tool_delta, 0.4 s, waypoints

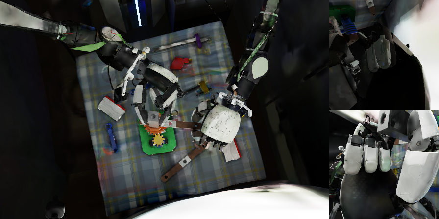R -29 947 161, -6 66 -75, -99 2 10, 24, tips 39 99 71, 40 48 77, 22 77 8, 37 76 -6, 51 75 -20. L 84 1009 157, -86 51 6, -7 -1 -100, 16, tips 45 -89 66, 42 -45 68, 27 -70 9, 41 -69 -5, 55 -66 -17. Camera 1104, 0 98 20, 100 0 0

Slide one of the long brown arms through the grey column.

R500500500500500500485t500500500i500500500 L492499513502499500484t500500500i500501500
